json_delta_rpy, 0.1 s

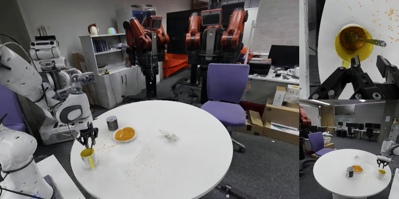R 318 34 143, -2 2 -100, 99 12 -2, 36. Camera 54 -758 748, 65 64 -41, 68 -73 -7

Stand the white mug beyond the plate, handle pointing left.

{"arm": {"position": {"x": -0.8, "y": -0.2, "z": -0.2}}}
